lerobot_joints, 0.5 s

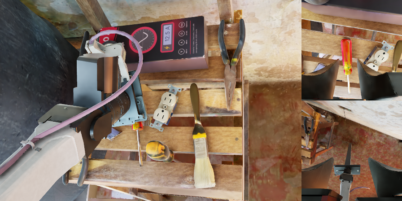R joints -10 86 110 -88 -5 -9, 271 -349 316, 44 0 -90, 0 -100 -1, 87. L joints -28 82 38 -16 -8 -15, 264 187 37, 50 -11 -86, -19 -98 2, 43. Camera 6 12 685, 37 19 -91, -25 -92 -29
{"right_j1.pos": -10.4, "right_j2.pos": 85.5, "right_j3.pos": 109.6, "right_j4.pos": -88.1, "right_j5.pos": -4.9, "right_j6.pos": -8.7, "right_grip.pos": 100, "left_j1.pos": -27.9, "left_j2.pos": 81.7, "left_j3.pos": 37.6, "left_j4.pos": -16.2, "left_j5.pos": -7.9, "left_j6.pos": -14.9, "left_grip.pos": 49}

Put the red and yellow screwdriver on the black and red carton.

{"right_j1.pos": -10.4, "right_j2.pos": 85.5, "right_j3.pos": 109.6, "right_j4.pos": -88.1, "right_j5.pos": -4.9, "right_j6.pos": -8.7, "right_grip.pos": 100, "left_j1.pos": -27.9, "left_j2.pos": 84.3, "left_j3.pos": 36.2, "left_j4.pos": -14.5, "left_j5.pos": -9.0, "left_j6.pos": -16.4, "left_grip.pos": 48}
